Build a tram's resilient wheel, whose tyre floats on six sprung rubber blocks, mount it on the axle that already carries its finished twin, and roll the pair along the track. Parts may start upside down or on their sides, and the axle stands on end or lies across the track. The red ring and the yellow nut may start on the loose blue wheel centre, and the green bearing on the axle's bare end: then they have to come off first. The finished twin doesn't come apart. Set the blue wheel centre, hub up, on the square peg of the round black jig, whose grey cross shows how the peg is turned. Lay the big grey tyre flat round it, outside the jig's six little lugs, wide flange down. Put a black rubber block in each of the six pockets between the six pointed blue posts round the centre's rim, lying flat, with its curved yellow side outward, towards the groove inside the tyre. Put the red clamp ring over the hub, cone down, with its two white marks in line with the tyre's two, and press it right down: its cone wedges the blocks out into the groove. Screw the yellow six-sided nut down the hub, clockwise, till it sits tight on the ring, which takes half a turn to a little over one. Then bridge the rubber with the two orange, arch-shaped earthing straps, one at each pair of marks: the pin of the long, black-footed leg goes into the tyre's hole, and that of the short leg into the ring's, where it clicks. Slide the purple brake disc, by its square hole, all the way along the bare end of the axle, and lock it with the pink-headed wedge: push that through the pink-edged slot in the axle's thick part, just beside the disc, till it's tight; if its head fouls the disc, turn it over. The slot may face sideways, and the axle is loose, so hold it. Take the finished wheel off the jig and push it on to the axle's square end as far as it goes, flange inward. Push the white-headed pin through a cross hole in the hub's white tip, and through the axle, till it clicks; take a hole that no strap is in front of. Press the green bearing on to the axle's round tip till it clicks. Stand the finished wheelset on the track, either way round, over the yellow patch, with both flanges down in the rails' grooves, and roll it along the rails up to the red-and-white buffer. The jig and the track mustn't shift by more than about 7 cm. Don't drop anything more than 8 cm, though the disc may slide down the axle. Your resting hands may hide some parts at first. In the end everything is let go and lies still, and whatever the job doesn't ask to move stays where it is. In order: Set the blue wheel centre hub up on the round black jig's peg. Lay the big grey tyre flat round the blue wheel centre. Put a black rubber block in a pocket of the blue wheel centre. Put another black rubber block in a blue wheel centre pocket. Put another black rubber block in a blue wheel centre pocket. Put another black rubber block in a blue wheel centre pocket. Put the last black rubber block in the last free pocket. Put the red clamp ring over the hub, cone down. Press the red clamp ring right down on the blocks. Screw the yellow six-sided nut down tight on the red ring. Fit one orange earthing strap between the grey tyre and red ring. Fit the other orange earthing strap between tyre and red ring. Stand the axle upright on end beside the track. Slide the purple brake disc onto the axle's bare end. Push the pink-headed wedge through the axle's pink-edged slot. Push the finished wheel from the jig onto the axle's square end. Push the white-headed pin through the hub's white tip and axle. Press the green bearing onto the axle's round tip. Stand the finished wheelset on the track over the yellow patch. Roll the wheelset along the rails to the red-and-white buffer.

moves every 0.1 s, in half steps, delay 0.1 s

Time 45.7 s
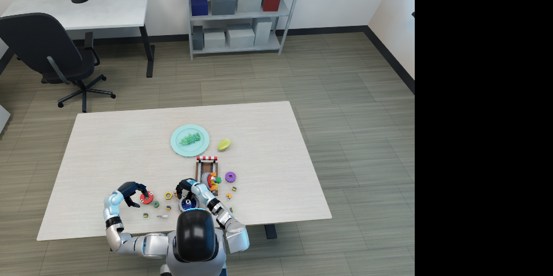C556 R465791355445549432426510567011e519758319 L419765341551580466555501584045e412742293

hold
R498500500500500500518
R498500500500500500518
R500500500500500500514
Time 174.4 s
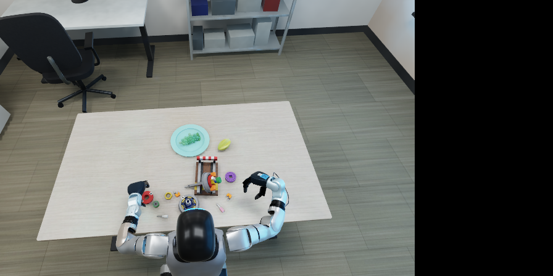C556 R550764351448556435422501563045e564743308 L419790356520598496507503600087e416747294

L496496502
L496496502
L496498502
L496498502
L496498502
L498496502
L498496502
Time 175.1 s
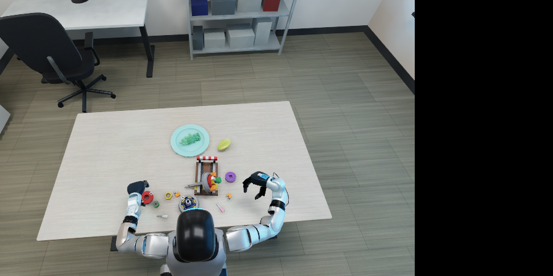C556 R550764351448556435422501563045e564743308 L419790356520598496507503600087e416747294

L498496502
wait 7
L502512498
L502520498
L502526498
L504522496
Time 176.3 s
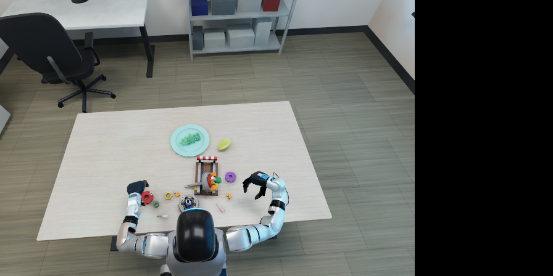C556 R550764351448556435422501563045e564743308 L418791357520598497506502600087e416747294

L504520496
L504520496
L504524496
L504524496
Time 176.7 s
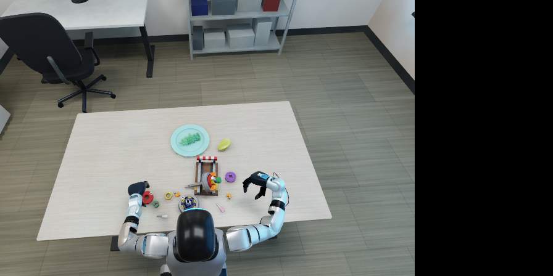C556 R550764351448556435422501563045e564743308 L419793356520598497506502600087e417749295

L504522496
L502516496
L502510496
L504508496
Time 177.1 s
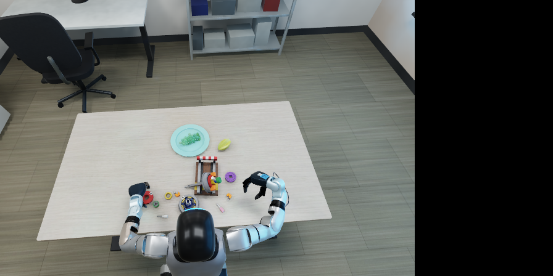C556 R550764351448556435422501563045e564743308 L419796356520598497506502600087e418749295

L504506496
L504506496498502502468
L504506496498502502468
L504508496498502500476
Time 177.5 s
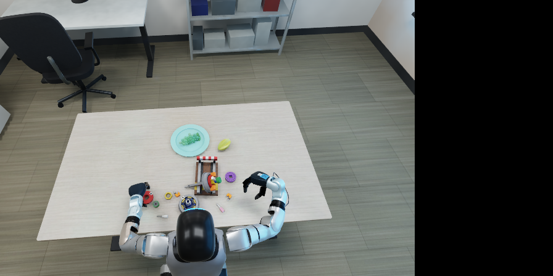C556 R550764351448556435422501563045e564743308 L419796356520598497506502600076e418749295

L504506496498502500488
L504506496498502500491
L504508496498502500491
L504508496498502500491
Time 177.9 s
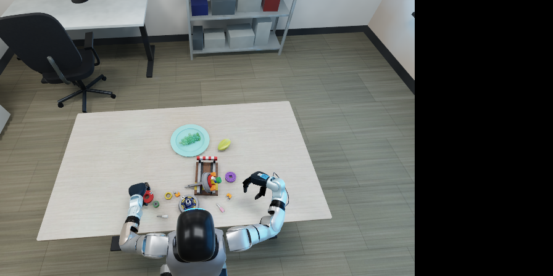C556 R550764351448556435422501563045e564743308 L419796356520598497506502600068e418749295

L504506496
L504506496
L504508496
L504508496
L504506496
L504506496
L504506496
L504508496
L504508496
L504506496
L502506496
L502506496
L502506496
L502488496
L502468496
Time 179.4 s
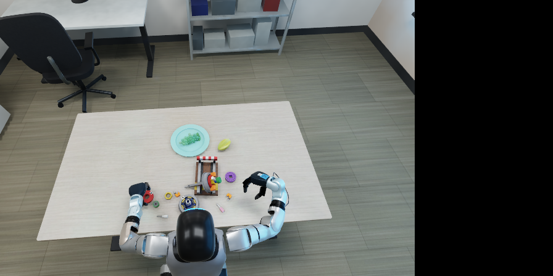C556 R550764351448556435422501563045e564743308 L419796356520598497507502600068e418749295

L506454496498508500490
L506448500502516500490
L516452499502530498490
L526454495502540498490
